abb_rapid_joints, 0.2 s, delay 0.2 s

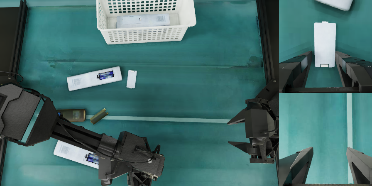R joints 40 -38 59 -32 46 58, -87 -238 140, 2 57 -82, 100 -2 0, 39. L joints -19 43 -21 -6 83 160, -174 27 14, -2 28 -96, 100 5 0, 27. Camera -164 3 809, 26 0 -96, 1 -100 0
T_ROB_R: MoveAbsJ [40.0,-37.8,58.6,-32.0,46.0,58.2], vmax, fine, tool0;
T_ROB_R: g_MoveTo 39.4;
T_ROB_L: MoveAbsJ [-18.7,42.9,-20.9,-6.2,83.3,159.5], vmax, fine, tool0;
T_ROB_L: g_MoveTo 26.6;

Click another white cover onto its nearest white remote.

T_ROB_R: MoveAbsJ [34.4,-33.2,55.9,-26.2,41.6,52.4], vmax, fine, tool0;
T_ROB_R: g_MoveTo 56.2;
T_ROB_L: MoveAbsJ [-18.9,40.0,-19.3,-5.5,82.7,152.2], vmax, fine, tool0;
T_ROB_L: g_MoveTo 21.0;
